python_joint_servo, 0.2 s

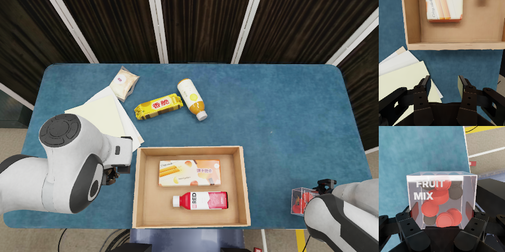R joints -18 -16 -14 -170 -8 154 30, 278 -409 106, -1 1 -100, -99 16 1, 74. L joints -2 -21 -1 -161 0 140 39, 359 231 175, 0 0 -100, -100 -6 0, 44. Camera 236 5 867, 36 1 -93, 5 -100 1
right.servo_j([-0.323, -0.275, -0.244, -2.964, -0.141, 2.687, 0.520])
right.gripper.move(0.074)
left.servo_j([-0.037, -0.371, -0.012, -2.816, -0.008, 2.445, 0.684])
left.gripper.move(0.044)

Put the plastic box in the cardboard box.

right.servo_j([-0.325, -0.267, -0.241, -2.965, -0.144, 2.697, 0.523])
right.gripper.move(0.034)
